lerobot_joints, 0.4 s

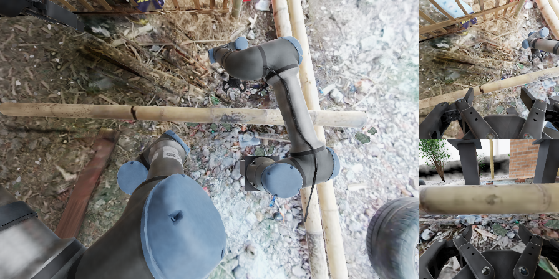R joints -72 -176 -53 -118 110 187, 448 -148 133, -98 3 -21, 5 100 -6, 88. L joints -47 -68 -103 -88 74 56, 411 355 784, 32 -7 -94, -27 -96 -2, 87. Camera 88 -20 1159, 9 2 -100, 1 -100 -2
{"right_j1.pos": -71.6, "right_j2.pos": -176.1, "right_j3.pos": -53.2, "right_j4.pos": -118.1, "right_j5.pos": 109.6, "right_j6.pos": 186.8, "right_grip.pos": 100, "left_j1.pos": -47.3, "left_j2.pos": -67.9, "left_j3.pos": -102.6, "left_j4.pos": -88.3, "left_j5.pos": 74.3, "left_j6.pos": 56.4, "left_grip.pos": 99}

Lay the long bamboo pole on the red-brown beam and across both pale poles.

{"right_j1.pos": -71.6, "right_j2.pos": -176.1, "right_j3.pos": -53.2, "right_j4.pos": -118.1, "right_j5.pos": 109.6, "right_j6.pos": 186.8, "right_grip.pos": 100, "left_j1.pos": -50.2, "left_j2.pos": -85.3, "left_j3.pos": -93.3, "left_j4.pos": -93.3, "left_j5.pos": 80.4, "left_j6.pos": 76.9, "left_grip.pos": 99}
